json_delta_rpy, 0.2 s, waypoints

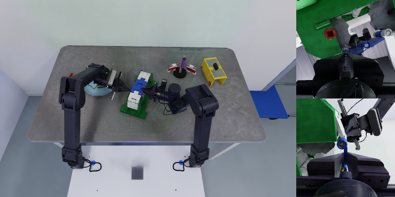R 372 -26 143, 34 94 0, 4 -2 100, 6. L 369 51 141, -25 -94 -23, 88 -32 35, 0. Camera -166 -34 928, 52 -2 -85, -1 -100 2

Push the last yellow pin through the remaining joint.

{"right": {"position": {"x": 0.9, "y": 0.1, "z": -0.9}, "rotation": {"roll": -0.1, "pitch": 0.1, "yaw": -0.2}, "grip": 0.00}, "left": {"position": {"x": 5.9, "y": 18.6, "z": 0.3}, "rotation": {"roll": 0.0, "pitch": 1.0, "yaw": 0.4}}}
